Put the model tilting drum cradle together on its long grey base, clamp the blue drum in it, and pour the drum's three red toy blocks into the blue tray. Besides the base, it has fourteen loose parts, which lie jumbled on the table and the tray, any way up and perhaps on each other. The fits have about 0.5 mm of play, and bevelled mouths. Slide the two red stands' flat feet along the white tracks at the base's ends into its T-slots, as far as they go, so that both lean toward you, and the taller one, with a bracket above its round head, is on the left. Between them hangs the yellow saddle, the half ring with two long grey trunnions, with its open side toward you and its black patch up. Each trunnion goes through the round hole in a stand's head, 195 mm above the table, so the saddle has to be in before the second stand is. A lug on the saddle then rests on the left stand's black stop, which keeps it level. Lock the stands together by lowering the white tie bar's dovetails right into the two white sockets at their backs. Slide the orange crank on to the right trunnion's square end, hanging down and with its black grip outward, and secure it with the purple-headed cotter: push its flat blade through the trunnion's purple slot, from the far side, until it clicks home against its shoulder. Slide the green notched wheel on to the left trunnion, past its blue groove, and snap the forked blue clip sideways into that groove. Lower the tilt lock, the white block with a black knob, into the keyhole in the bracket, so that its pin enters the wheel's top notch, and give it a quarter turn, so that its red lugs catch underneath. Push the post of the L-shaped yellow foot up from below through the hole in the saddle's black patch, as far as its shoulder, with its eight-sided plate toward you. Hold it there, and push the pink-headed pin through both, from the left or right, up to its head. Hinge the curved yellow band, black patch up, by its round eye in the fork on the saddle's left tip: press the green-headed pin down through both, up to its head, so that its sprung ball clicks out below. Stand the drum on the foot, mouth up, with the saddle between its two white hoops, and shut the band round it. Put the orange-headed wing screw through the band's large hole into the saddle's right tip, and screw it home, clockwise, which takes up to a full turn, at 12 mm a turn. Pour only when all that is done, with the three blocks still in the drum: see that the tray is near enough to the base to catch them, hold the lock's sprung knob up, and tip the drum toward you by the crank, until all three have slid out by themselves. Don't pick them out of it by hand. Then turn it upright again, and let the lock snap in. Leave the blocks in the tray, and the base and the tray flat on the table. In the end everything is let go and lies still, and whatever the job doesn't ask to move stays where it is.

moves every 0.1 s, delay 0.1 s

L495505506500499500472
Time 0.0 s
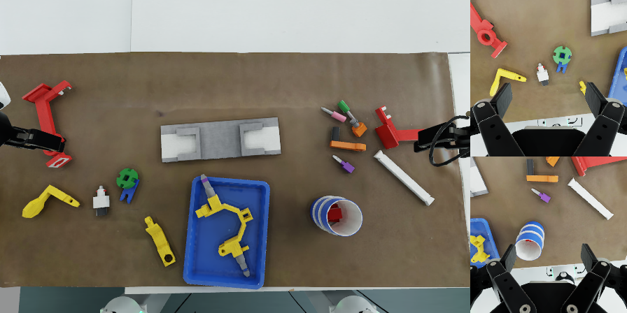C583 R601624268497600491599502487088e605576158 L398634271503600493599497489088e399578157

L490510512501497500472
L480520522502495501474
L472527532502492501492
L462537540503490502500
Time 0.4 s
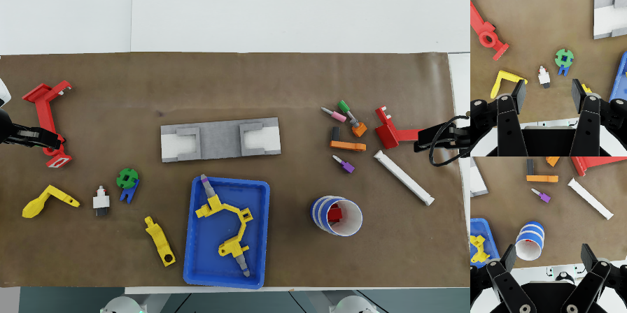C583 R601624268497600491599502487088e605576158 L396637274503600494599497491059e399579160

L456543545503488502500
L450548548503486503500
L447550548503486503500
L445551546504486503500
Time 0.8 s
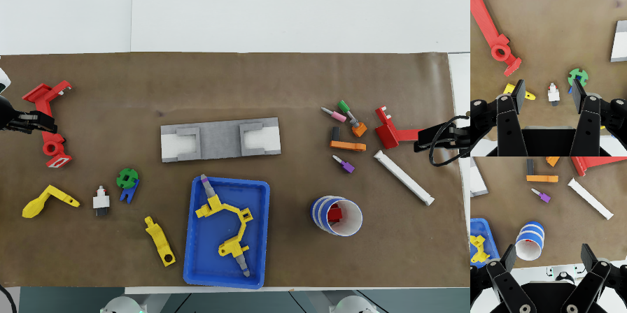C583 R601624268497600491599502487088e605576158 L383651286502600497600498501060e396583169

L444551543504486503500
L444551538504486503500
L444550535504486503500
L448547531504487503500
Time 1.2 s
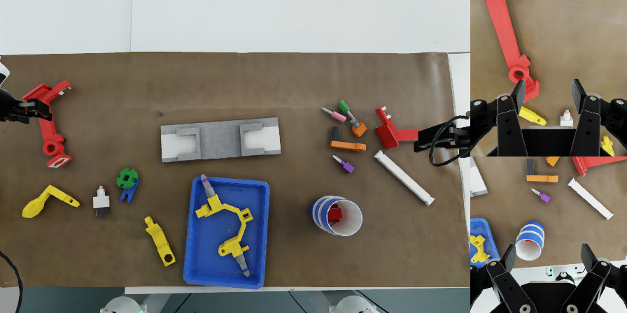C583 R601624268497600491599502487088e605576158 L366668297500600500599500514060e392589179

L451545528504488502500
L459540523503489502500
L464536520503490501500
L474530516503492500500
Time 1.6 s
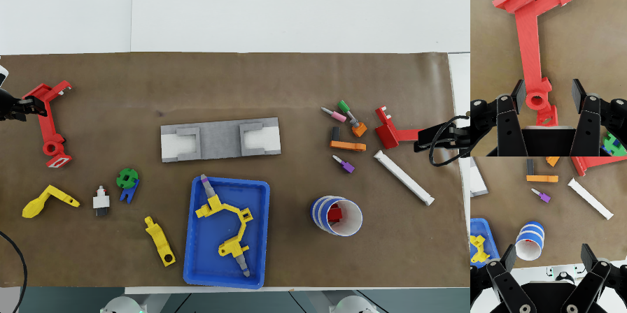C583 R601624268497600491599502487088e605576158 L351683302497600502597503524060e388595187

L480527514503494500500
L488522511503495500500
L492518510503496499500
L496513508502497499500
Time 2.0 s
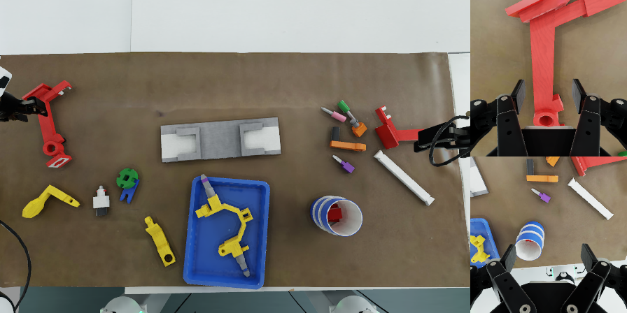C583 R601624268497600491599502487088e605576158 L345692305496600503596503528060e385600191

L497510507502497499500
L497507506502497499500
L497505506502497499500
L498503505502497499500
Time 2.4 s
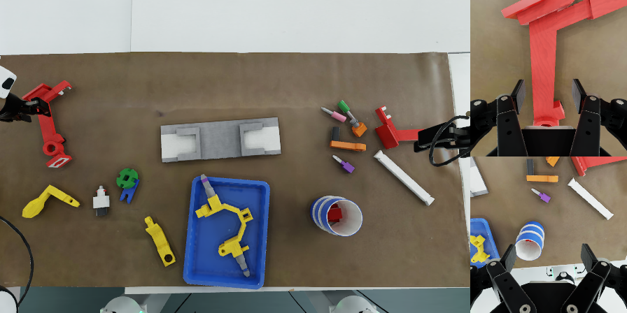C583 R601624268497600491599502487088e605576158 L344696305496600503596503528060e385601193

L498501505502497499500
L498500505502498499500
L498500505502498499500
L498500505502498499500
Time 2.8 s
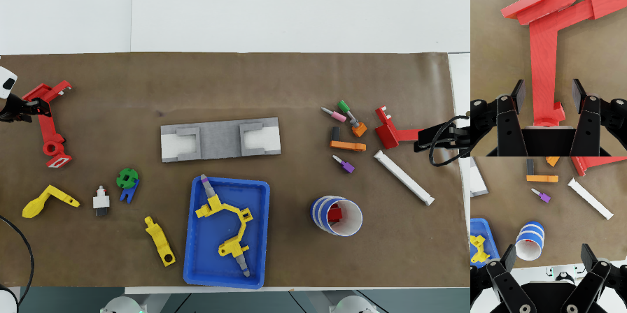C583 R601624268497600491599502487088e605576158 L344696306496600503596503529060e385601193

L498500504
L499500503
L500500502
hold
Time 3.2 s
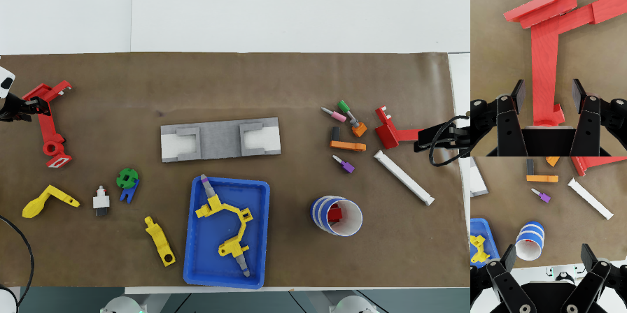C583 R601624268497600491599502487088e605576158 L344696306497600504595502530060e385602193

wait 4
L499503500
L497507500500499500500
L495510500
L494511500
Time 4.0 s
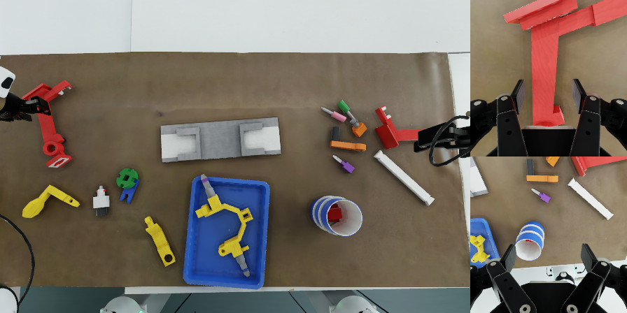C583 R601624268497600491599502487088e605576158 L344697307497600505595502531060e384602193

L494512500
L496512500
L497512500
L498511500
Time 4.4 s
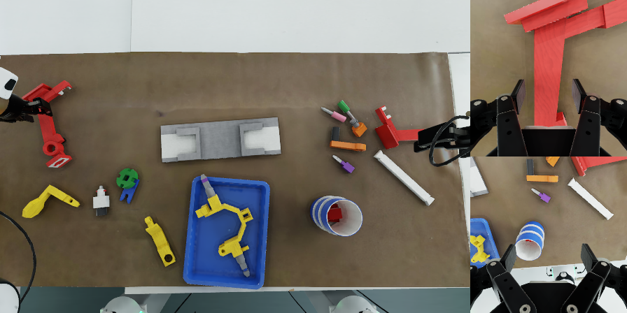C583 R601624268497600491599502487088e605576158 L342701307496600504595502532060e384604195

L498511499
L499512499
L499512499
L499512499
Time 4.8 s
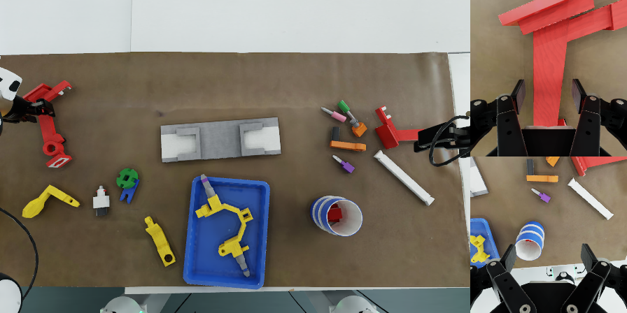C583 R601624268497600491599502487088e605576158 L342704307496600504595502532060e383605196

L499511498
L499510498
L499508498
L500506497
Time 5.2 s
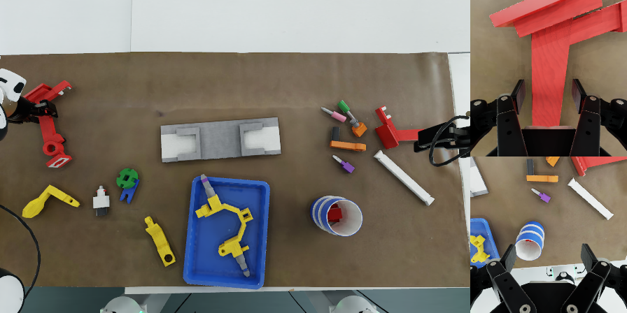C583 R601624268497600491599502487088e605576158 L342708308496600504595502532060e383606197

L500503497
L500501497
L500500497
L500500497
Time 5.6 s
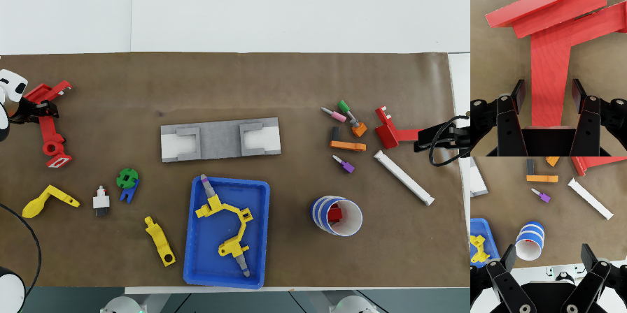C583 R601624268497600491599502487088e605576158 L341709308496600504595502532060e383607197

L500500497
L500500497
L501500497
L501500497
L502500497
L502499498
L502498498
L502497498
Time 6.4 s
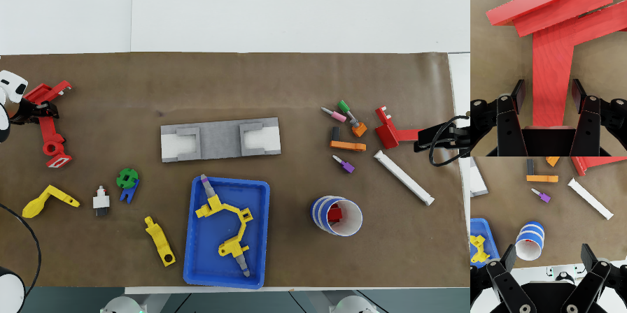C583 R601624268497600491599502487088e605576158 L341709307496600504595502532060e383607197

L501497498
L501497498
L501498499
hold
hold
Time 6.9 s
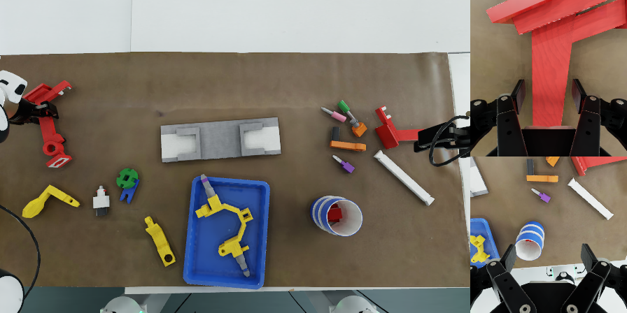C583 R601624268497600491599502487088e605576158 L342709307496600505595502531060e383606197

hold
hold
L499501500500499500460
L499501500500499500460
L500501500500499500460
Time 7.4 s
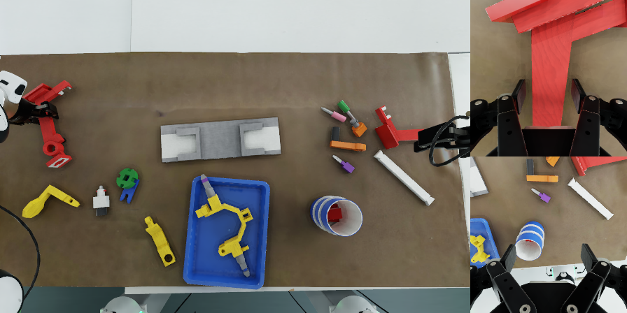C583 R601624268497600491599502487088e605576158 L342709307497600505595502531050e383606196

L500500501500500500460
L500500501500500501466
L500500501500500501466
L500500501500500501466
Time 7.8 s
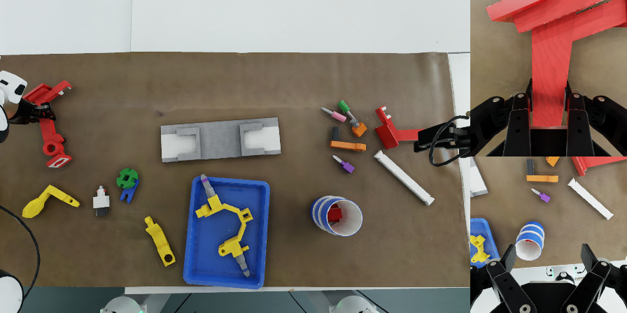C583 R601624268497600491599502487088e605576158 L342709307497600505595502531034e383606196

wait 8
L498500499
L498500499
L498500499
L498500499
L498500499
L498500499
L498500499
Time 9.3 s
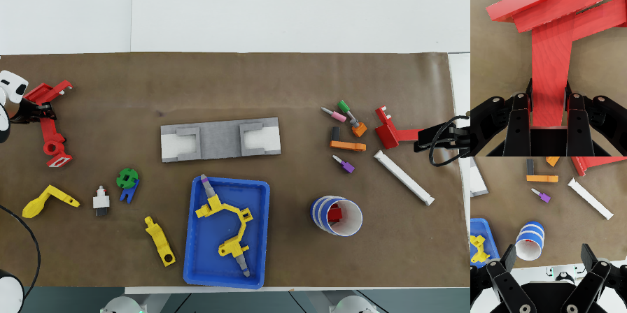C583 R601624268497600491599502487088e605576158 L342709307496600505595502531034e383606196

L498500499
L498501499
hold
hold
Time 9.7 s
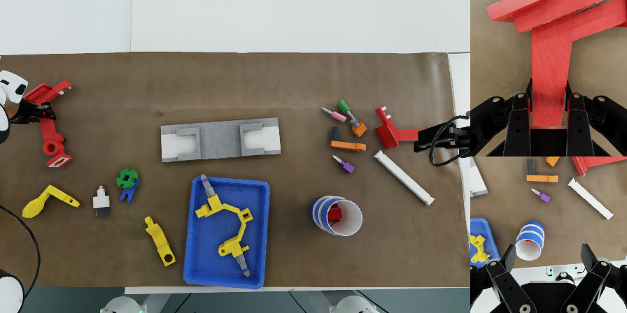C583 R601624268497600491599502487088e605576158 L342709307496600505595502531034e383606196

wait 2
L501495500
L501489500
L501481499
L502473499
L504460496500500498490
L507450493
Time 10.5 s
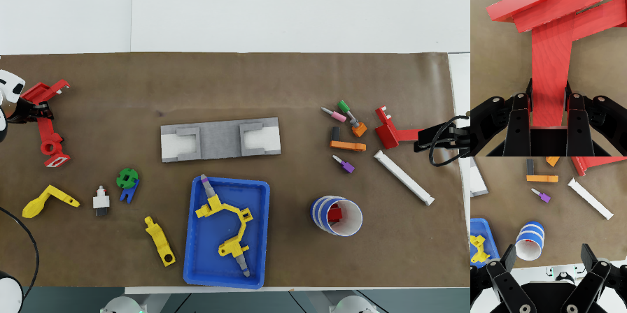C583 R601624268497600491599502487088e605576158 L341706307495600505595503532034e384605195

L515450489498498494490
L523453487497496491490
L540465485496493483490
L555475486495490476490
